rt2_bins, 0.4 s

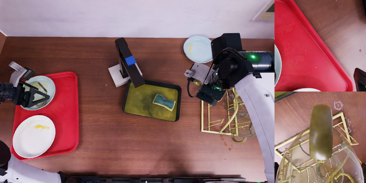R 364 -270 208, 20 -23 -95, 82 -49 30, 91. L 344 390 164, 23 -51 -83, -46 -81 37, 95. Camera 149 -1 707, 36 1 -93, 2 -100 0

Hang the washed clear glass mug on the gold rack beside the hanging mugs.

0 128 129 128 128 129 128 121 136 171 121 149 103 108 0
